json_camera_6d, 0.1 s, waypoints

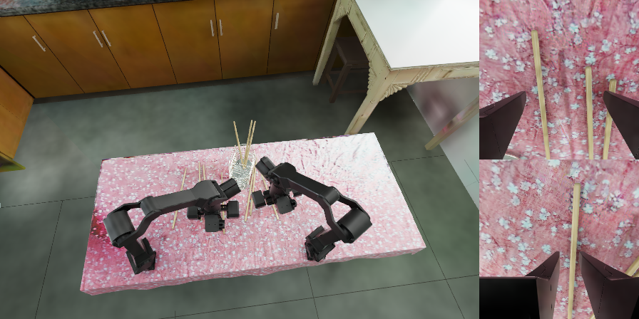R 140 162 992, 2 48 88, -96 26 -13, 20. L -94 217 964, 1 48 88, -100 3 -1, 81. Camera 989, -1 -47 -88
{"right": {"position": [0.140, 0.162, 0.992], "rotation": [0.292, 0.836, -0.464, -0.956, 0.264, -0.125], "gripper": 0.020}, "left": {"position": [-0.094, 0.217, 0.964], "rotation": [0.029, 0.876, -0.481, -1.000, 0.030, -0.006], "gripper": 0.081}}

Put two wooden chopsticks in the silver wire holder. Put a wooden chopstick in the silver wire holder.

{"right": {"position": [0.133, 0.162, 1.002], "rotation": [0.290, 0.836, -0.466, -0.957, 0.264, -0.122], "gripper": 0.021}, "left": {"position": [-0.095, 0.221, 0.971], "rotation": [0.034, 0.878, -0.477, -0.999, 0.036, -0.005], "gripper": 0.082}}
